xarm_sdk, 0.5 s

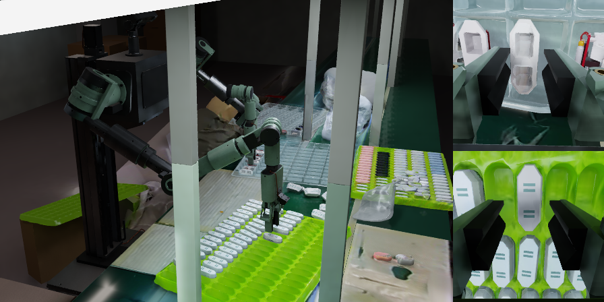R 586 -282 71, 3 3 -100, -17 -98 -3, 34. L 326 339 39, -2 23 -97, 6 -97 -24, 25. Camera 938 -1677 846, -32 88 -34, 94 34 0
right.set_servo_cartesian([586.5, -281.9, 71.3, -178.3, -1.2, -10.1])
right.set_gripper_position(383)
left.set_servo_cartesian([326.4, 338.6, 39.4, -166.4, 0.4, 3.5])
left.set_gripper_position(287)

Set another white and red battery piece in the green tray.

right.set_servo_cartesian([586.5, -282.0, 75.2, -178.3, -1.3, -10.4])
right.set_gripper_position(403)
left.set_servo_cartesian([325.6, 340.3, 38.8, -166.2, 0.6, 3.5])
left.set_gripper_position(306)
